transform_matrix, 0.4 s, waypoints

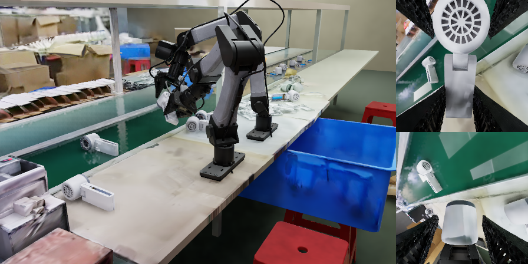R 335 2 142, 11 50 -86, -44 -75 -49, 78. L 276 62 105, 75 -1 -66, -45 -74 -50, 41. Camera -411 1085 460, 46 -83 -33, -87 -49 0
right matrix: 0.893 -0.437 0.108 0.335 -0.428 -0.751 0.503 0.002 -0.139 -0.495 -0.858 0.142; gripper: 0.078
left matrix: 0.486 -0.445 0.752 0.276 -0.670 -0.743 -0.007 0.062 0.562 -0.500 -0.659 0.105; gripper: 0.041

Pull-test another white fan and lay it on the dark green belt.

right matrix: 0.891 -0.442 0.100 0.333 -0.429 -0.751 0.502 0.002 -0.147 -0.491 -0.859 0.144; gripper: 0.017
left matrix: 0.487 -0.443 0.753 0.276 -0.668 -0.744 -0.005 0.062 0.562 -0.500 -0.658 0.105; gripper: 0.000
